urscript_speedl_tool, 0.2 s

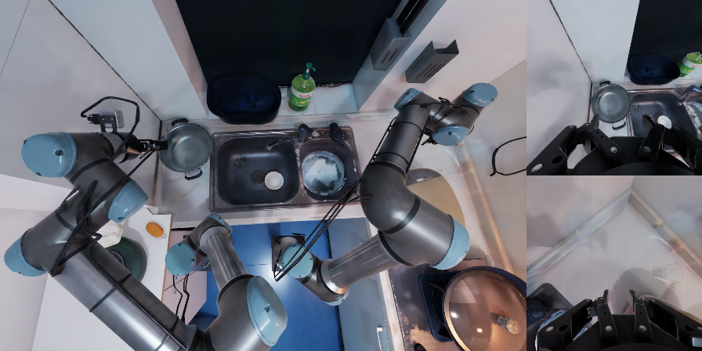R 706 791 392, 17 99 0, 74 -13 -66, 44. L -358 574 268, 0 88 48, 100 0 -1, 88. Camera 990, 0 96 27, 100 0 0

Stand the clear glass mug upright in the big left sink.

speedl(in_tool([0.054, 0.217, 0.100, 0.05, -0.04, 0.11]), a=5) # right
rq_move(125) # right
speedl(in_tool([0.000, 0.000, 0.000, 0.00, 0.00, 0.00]), a=5) # left
rq_move(0) # left
